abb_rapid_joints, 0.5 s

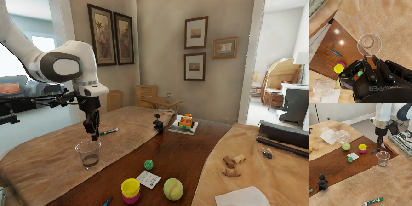R joints -11 -14 29 -157 8 145 45, 380 112 154, 3 -3 -100, 55 84 -1, 27. Camera 204 -449 435, 63 73 -27, 75 -66 -1
MoveAbsJ [-10.6,-14.4,29.4,-156.7,8.3,144.9,45.1], vmax, fine, tool0;
g_MoveTo 26.7;

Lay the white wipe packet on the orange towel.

MoveAbsJ [-13.8,-6.9,21.1,-152.8,3.5,146.5,20.7], vmax, fine, tool0;
g_MoveTo 30.3;
